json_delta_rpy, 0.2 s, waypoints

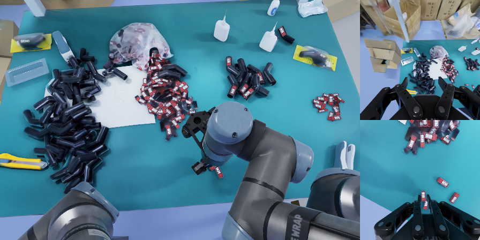R 254 -105 27, 0 -1 -100, 60 -80 0, 22. L 379 362 412, 47 -2 -88, 2 -100 3, 88. Camera 78 -6 752, 39 -1 -92, -1 -100 1

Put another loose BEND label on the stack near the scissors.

{"right": {"position": {"x": -0.8, "y": -0.3, "z": -12.0}, "rotation": {"roll": 0.0, "pitch": 0.0, "yaw": 0.1}, "grip": 0.25}}
